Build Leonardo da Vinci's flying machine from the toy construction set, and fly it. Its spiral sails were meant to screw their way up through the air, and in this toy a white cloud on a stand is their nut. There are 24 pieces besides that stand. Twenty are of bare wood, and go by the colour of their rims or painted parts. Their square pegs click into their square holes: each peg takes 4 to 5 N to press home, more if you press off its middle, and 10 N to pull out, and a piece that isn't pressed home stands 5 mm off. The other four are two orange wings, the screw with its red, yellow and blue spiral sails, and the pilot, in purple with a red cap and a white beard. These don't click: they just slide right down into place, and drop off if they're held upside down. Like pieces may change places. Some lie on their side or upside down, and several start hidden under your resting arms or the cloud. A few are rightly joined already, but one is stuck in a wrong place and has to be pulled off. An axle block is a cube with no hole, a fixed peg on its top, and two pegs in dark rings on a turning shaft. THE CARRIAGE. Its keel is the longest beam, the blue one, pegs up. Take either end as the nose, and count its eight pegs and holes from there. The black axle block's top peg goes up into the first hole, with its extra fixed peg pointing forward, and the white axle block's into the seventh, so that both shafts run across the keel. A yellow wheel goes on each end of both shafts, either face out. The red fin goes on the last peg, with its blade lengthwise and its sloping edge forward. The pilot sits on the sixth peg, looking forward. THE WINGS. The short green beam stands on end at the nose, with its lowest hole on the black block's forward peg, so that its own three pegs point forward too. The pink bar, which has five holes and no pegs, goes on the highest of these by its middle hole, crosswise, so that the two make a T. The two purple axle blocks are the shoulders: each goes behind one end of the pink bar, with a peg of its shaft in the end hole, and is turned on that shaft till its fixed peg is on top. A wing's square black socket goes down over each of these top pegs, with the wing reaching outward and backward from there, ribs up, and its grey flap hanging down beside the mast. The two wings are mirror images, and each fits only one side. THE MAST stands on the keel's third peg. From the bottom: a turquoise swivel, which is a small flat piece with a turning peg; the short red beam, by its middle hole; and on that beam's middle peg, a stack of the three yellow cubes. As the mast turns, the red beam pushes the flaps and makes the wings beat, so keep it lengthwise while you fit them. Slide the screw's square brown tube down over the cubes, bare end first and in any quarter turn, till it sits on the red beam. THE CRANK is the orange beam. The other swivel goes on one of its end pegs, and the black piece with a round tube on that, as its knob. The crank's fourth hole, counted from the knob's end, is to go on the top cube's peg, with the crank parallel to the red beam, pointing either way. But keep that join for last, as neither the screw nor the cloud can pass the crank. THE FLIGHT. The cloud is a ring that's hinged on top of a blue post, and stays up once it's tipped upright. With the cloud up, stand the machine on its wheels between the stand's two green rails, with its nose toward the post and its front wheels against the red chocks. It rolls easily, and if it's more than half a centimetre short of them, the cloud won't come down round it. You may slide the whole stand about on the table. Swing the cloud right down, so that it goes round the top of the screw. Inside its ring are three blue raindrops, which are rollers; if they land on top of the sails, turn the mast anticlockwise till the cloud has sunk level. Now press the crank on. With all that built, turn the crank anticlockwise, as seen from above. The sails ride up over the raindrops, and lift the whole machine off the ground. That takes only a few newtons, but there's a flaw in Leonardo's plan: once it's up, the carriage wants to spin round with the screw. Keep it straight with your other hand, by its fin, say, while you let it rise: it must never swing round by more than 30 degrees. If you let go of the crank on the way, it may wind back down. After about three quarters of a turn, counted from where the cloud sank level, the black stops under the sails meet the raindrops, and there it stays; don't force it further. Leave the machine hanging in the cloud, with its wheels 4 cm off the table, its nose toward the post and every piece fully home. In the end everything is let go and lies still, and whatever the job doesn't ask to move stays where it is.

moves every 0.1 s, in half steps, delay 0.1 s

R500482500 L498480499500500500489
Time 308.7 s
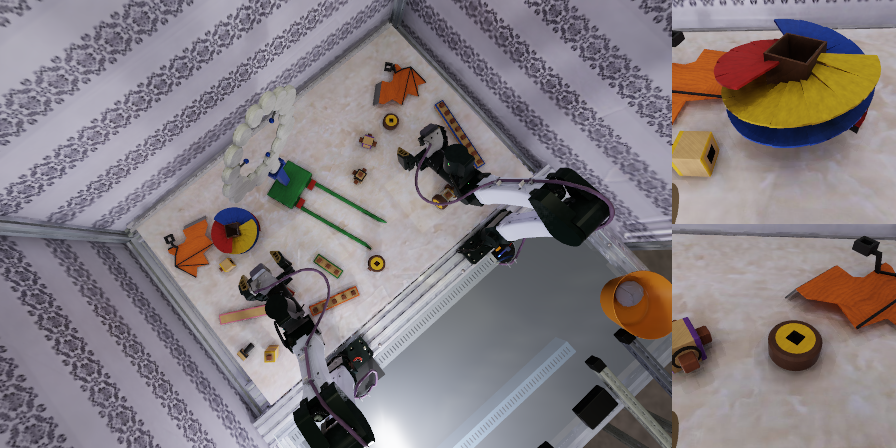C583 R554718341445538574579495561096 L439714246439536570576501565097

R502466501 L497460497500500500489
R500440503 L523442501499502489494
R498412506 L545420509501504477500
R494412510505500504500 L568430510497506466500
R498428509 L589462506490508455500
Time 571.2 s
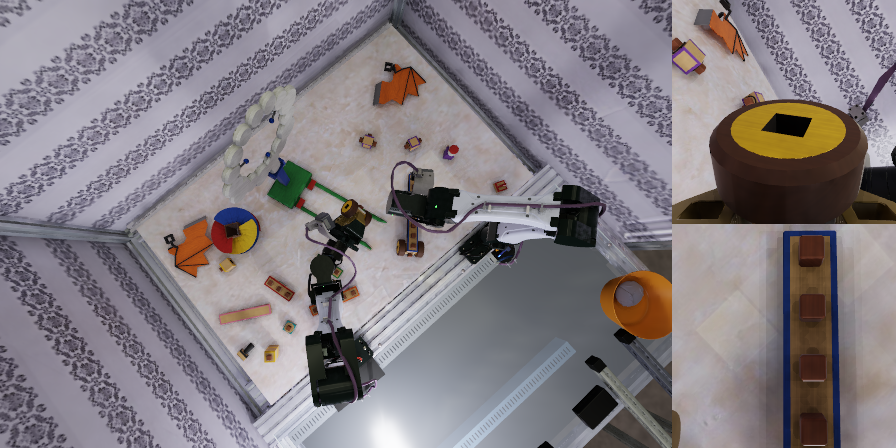C583 R554723294501594534600502491094 L512701281552505585547415476031

R512502502
R512500502
R517500501499500492471
R521502500499498489471
R521502500499498489485
R518500500499498492500
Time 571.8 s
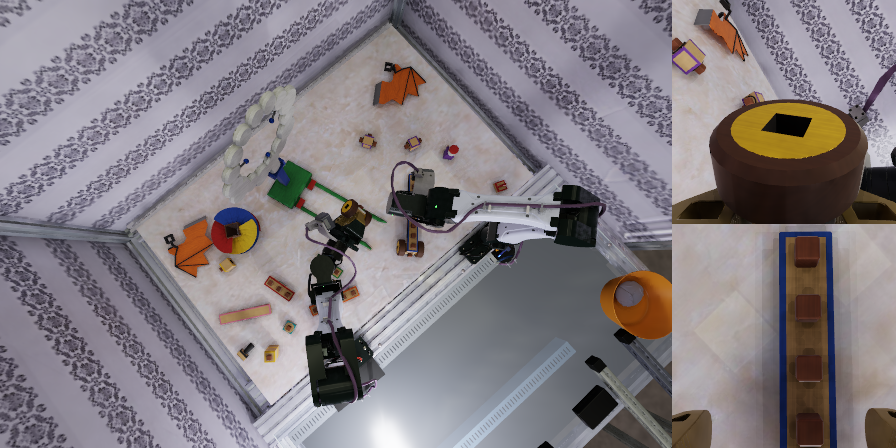C583 R555723294502594534600501491066 L512701281552505585547415476031

R519516511501500493500
R520530517501502496500
R520536520
R520542520
R511538517
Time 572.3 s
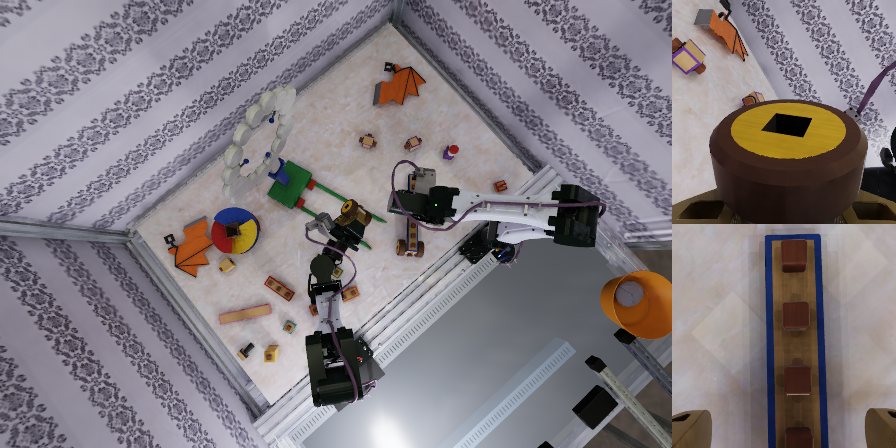C583 R556726295503594534599500489066 L512701281552505585547415476031

R508536515
R508532512
R511526509
R511526509
R512528510
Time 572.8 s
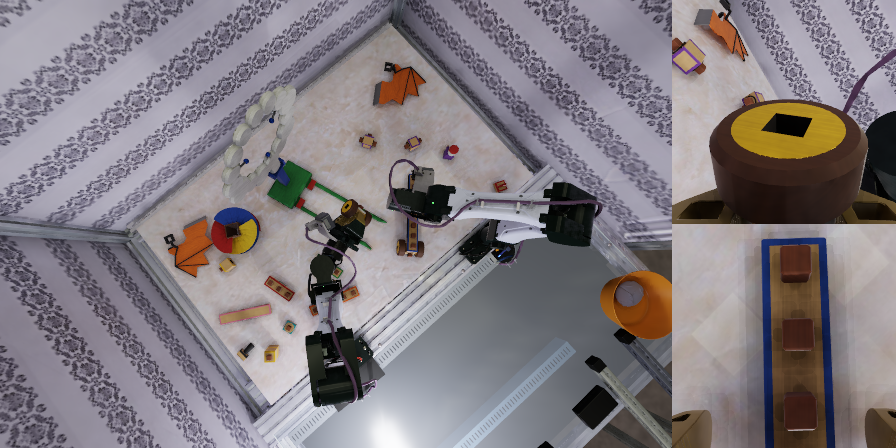C583 R556730297503594534599501489066 L512701281552505585547415476031

R514532512
R514528509
R513520506
R512516505
R513514503
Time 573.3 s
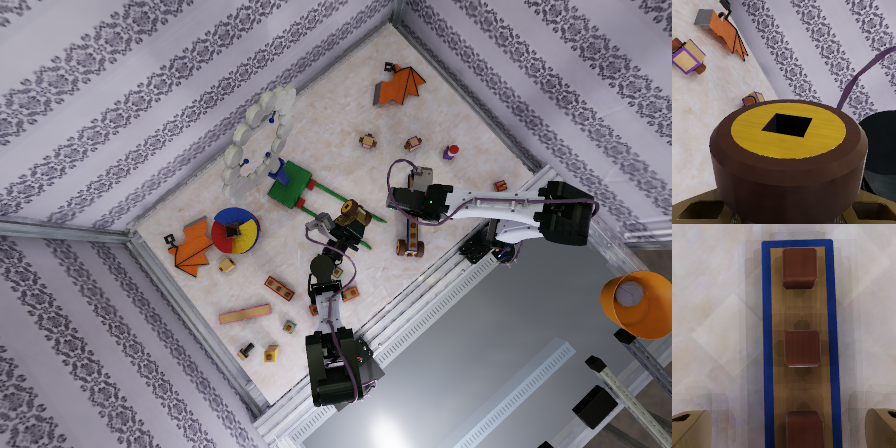C583 R556732298503594535599501489066 L512701281552505585547415476031

R516514503
R516514503
R516514503
R516514503
R516514503
R516514503
R513512503
R509508502
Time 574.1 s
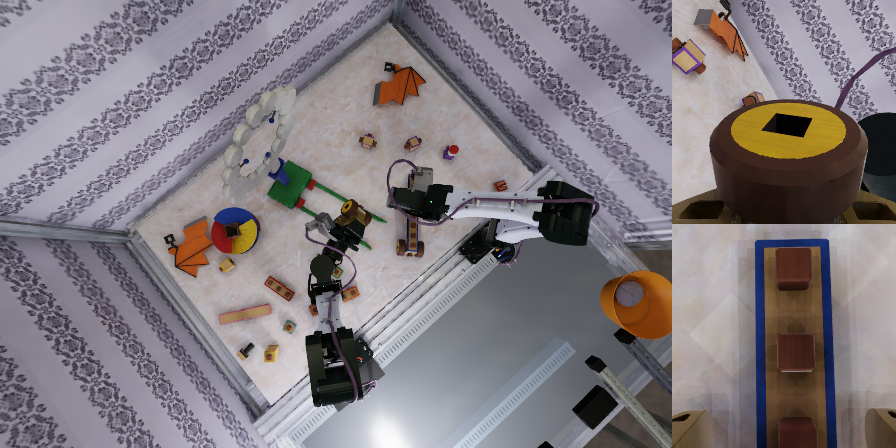C583 R557733298504594534599500490066 L512701281552505585547415476031

R503504503
hold
hold
hold
R502500501502500501460
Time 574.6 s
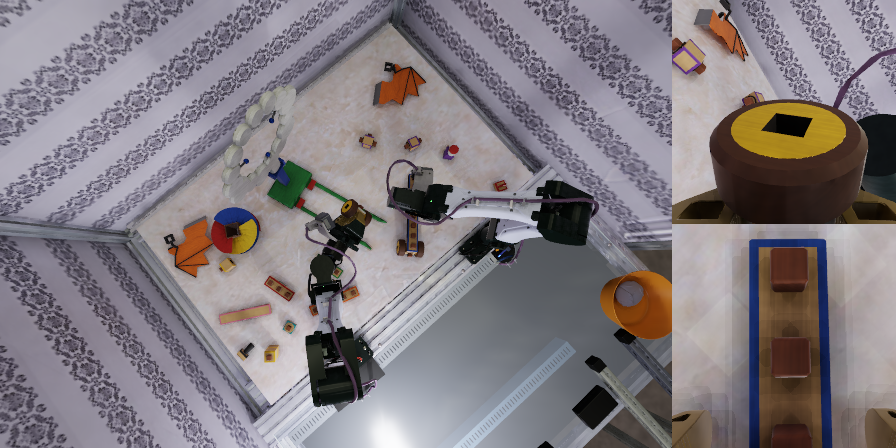C583 R557734298504594534600499491066 L512701281552505585547415476031

R503500500502500501460
R502500501502500501460
R500498500502500501469
R500498500502500501470
R500498500502500501470
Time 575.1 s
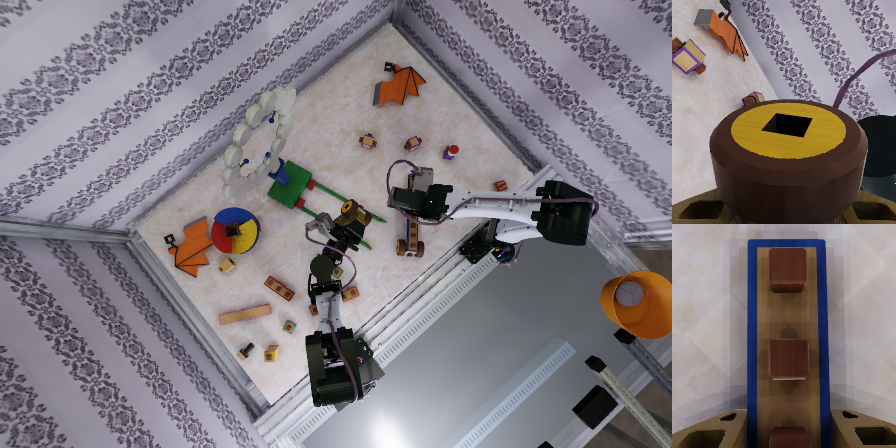C583 R558734298504594535600499491031 L512701281552505585547415476031

R500480500 L514500514501510498490
R500462500 L528502529503520497490
R497448500488504505490 L535498542507528495490
R493434499475508508490 L540482549512534495490
R481428497463512516490 L542472538514530496490
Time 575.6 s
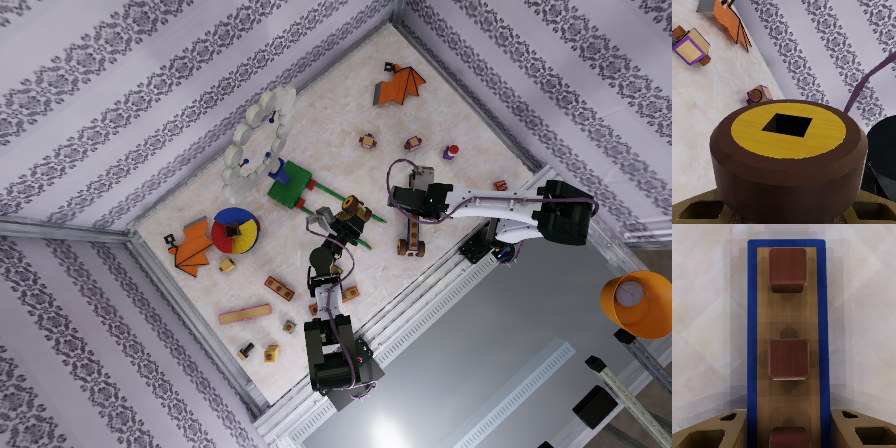C583 R558732300506595532599498488031 L513706287557505582544414475031

R478430486455510520490 L539470528513522497490
R477436475449508523490 L534472518508516499490
R476438469447506526490 L529474519508512499490
R470438467446506527490 L521478515506508500490
R466438466446504530490 L517484511504508498490
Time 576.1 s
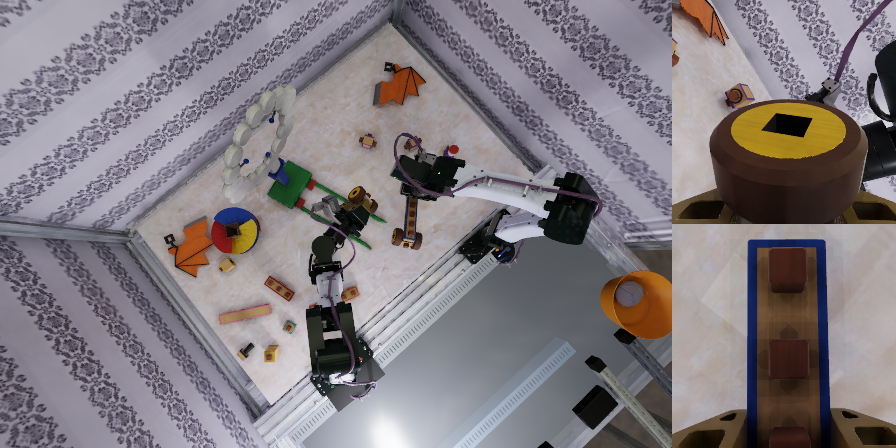C583 R555724302498599512598505478031 L517704291563502578542415469031

R461438465446502533490 L512486507503506500490
R460444464446502536490 L512486507503506500490
R457448464446500536490 L512486507503506500490
R453448466447500539490 L512486507503506500490
R448444469448498543490 L512486507503506500490
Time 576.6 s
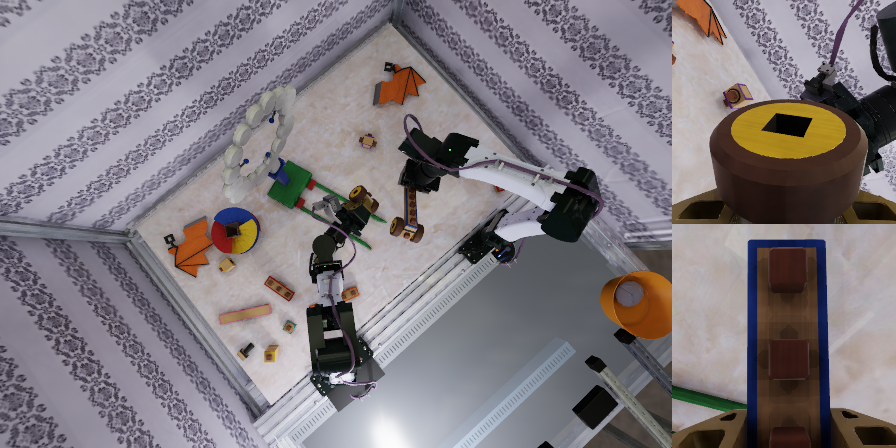C583 R549716302479597486594516470031 L518704291563502578542415469031

R445440469449498546490 L512486507503506500490
R442436470452496548490 L509490505501506498490
R441434471452496551490 L506496502
R439432473453494552490
R436430477455494556490 L501504498
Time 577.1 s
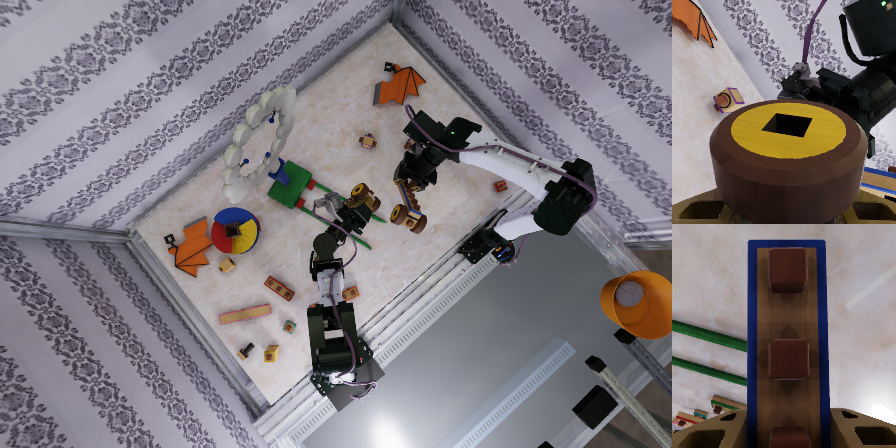C583 R543712301460585465589527463031 L519701292565500576541415466031

R433426480458492559490 L501504498
R430424483461492562490 L500504500
R442430488470494551490 L500504500
R445430491472494549490 L500504500
R450430492474494549490 L500504500
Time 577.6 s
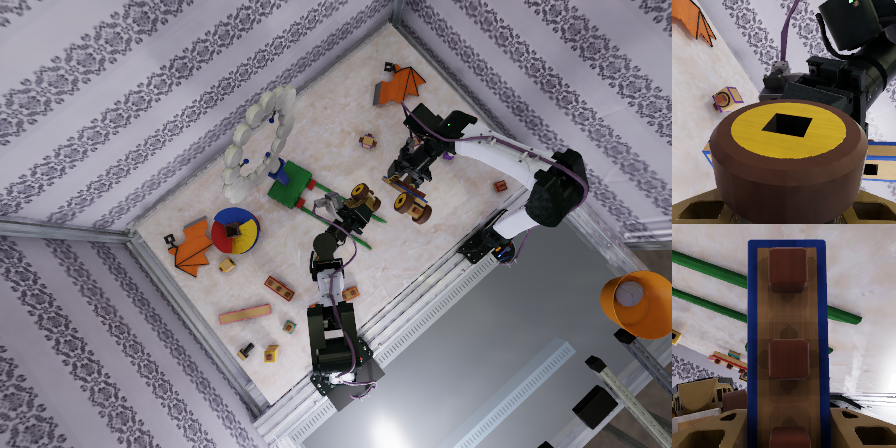C583 R537708300446569452583537459031 L519701292565500576541415466031

R450430494474494549490 L500504500
R458436494478494542490 L500504500
R461436493479494540490
R463436495481494539490
R461434496479494540490
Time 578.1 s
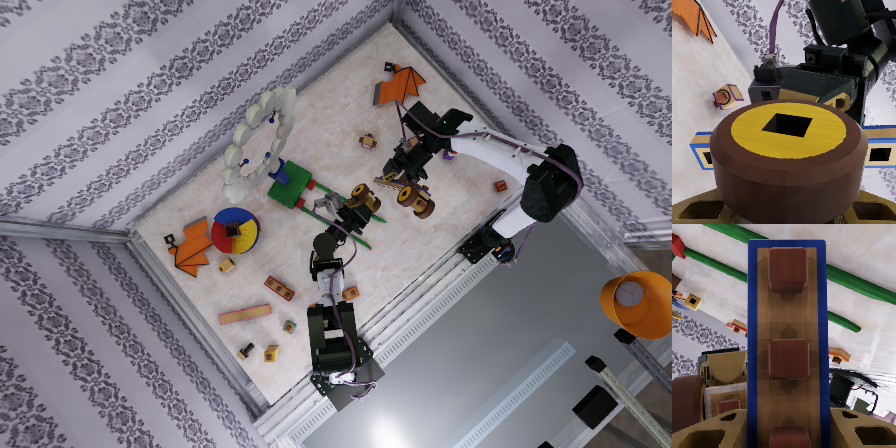C583 R532705300438555445578545457031 L519702292565501576540415466031

R463434498479494540490
R466436497479496537490
R471440497483496533490
R477444496487498528490
R481446497488498524490
